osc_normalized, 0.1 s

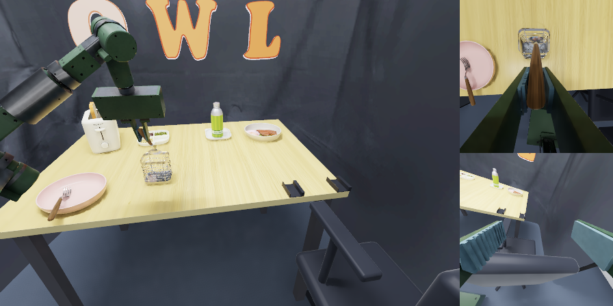R 341 -468 303, 94 1 -34, 13 -94 32, 86. L 711 275 225, 33 5 -94, 15 -99 0, 16. Base. Camera 130 1 486, 88 3 -48, 3 -100 0

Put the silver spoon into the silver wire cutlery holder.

[0.000, 0.000, 0.000, 0.000, 0.000, 0.000, -1.00, 0.040, 0.006, -0.008, -0.004, 0.066, -0.008, 1.00, 0.000, 0.000, 0.000]
